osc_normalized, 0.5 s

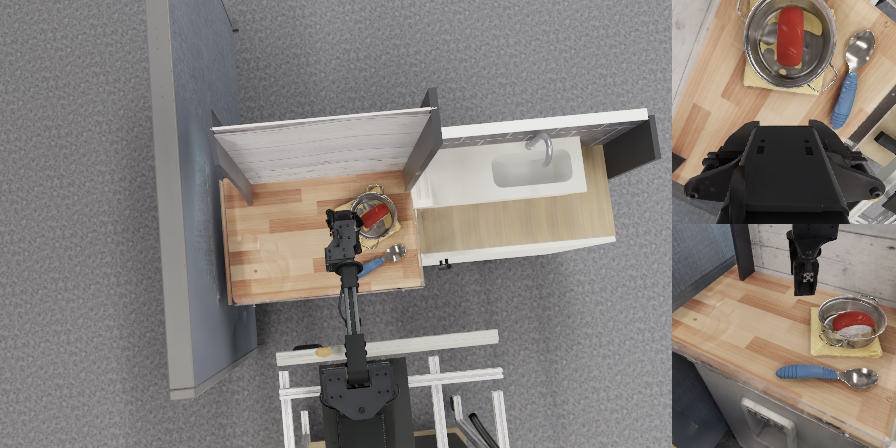R 299 3 109, 3 1 -100, -84 -54 -3, 41. Camera 184 21 1293, 11 -1 -99, -9 -100 0

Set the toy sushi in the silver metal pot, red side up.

[0.000, -0.004, -0.008, 0.000, 0.001, -0.004, -0.62]
